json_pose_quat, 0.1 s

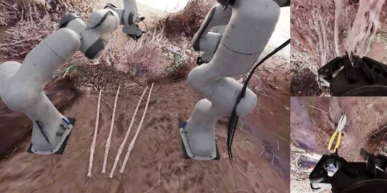R 428 -502 112, 14 -3 -99, 26 97 0, 72. L 753 -7 131, 25 -6 -97, 20 98 -1, 11. Camera -406 -126 773, 65 3 -76, 3 -100 0
{"right": {"position": [0.428, -0.502, 0.112], "rotation": [0.071, 0.129, 0.989, -0.008], "gripper": 0.072}, "left": {"position": [0.753, -0.007, 0.131], "rotation": [0.129, 0.098, 0.987, -0.017], "gripper": 0.011}}

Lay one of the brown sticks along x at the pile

{"right": {"rotation": [0.071, 0.128, 0.989, -0.009]}, "left": {"position": [0.753, -0.006, 0.131], "rotation": [0.131, 0.098, 0.986, -0.014], "gripper": 0.000}}
